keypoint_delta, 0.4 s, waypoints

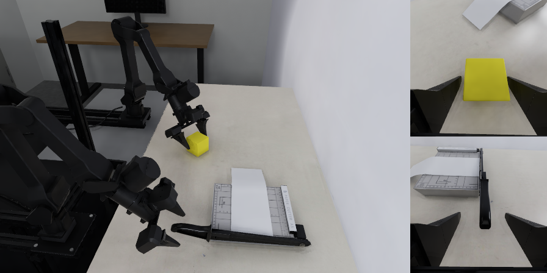R -68 584 441, 71 71 -5, -7 0 -100, 86. L -33 605 845, 44 79 -43, -70 -1 -72, 86. Camera 645, 0 57 82, 100 0 0

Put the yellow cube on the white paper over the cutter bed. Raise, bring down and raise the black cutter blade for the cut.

R500500500500500500500500500 L499510499504500501501499504
